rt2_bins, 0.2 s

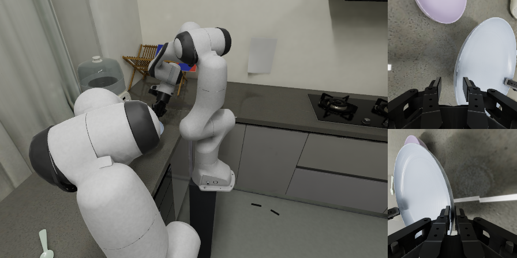R 331 -489 142, 19 63 -75, -24 -71 -66, 7. L 344 -249 152, 11 -58 -81, 16 -79 59, 34. Camera -114 472 816, 18 -79 -58, -97 -22 0

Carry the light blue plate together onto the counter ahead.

0 128 128 128 128 128 128 255 129 126 125 128 128 128 152
